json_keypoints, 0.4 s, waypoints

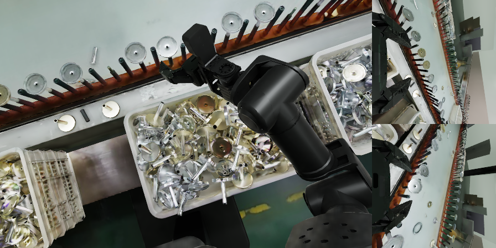R 489 -164 212, 74 35 -57, 43 -90 0, 95. L 382 444 290, 76 -30 -57, -39 -92 -3, 95. Camera 200 -118 827, 11 -3 -99, -31 -95 -1
{"right": {"points": [399.8, -206.3, 281.1, 464.2, -112.4, 212.4, 513.1, -216.1, 212.2]}, "left": {"points": [290.5, 480.2, 357.9, 359.9, 391.1, 287.8, 404.5, 496.6, 291.5]}}

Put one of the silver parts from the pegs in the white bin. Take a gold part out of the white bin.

{"right": {"points": [400.0, -206.4, 281.2, 464.5, -112.5, 212.5, 513.4, -216.2, 212.4]}, "left": {"points": [318.6, 368.1, 321.4, 369.8, 265.7, 253.9, 432.1, 361.9, 252.4]}}
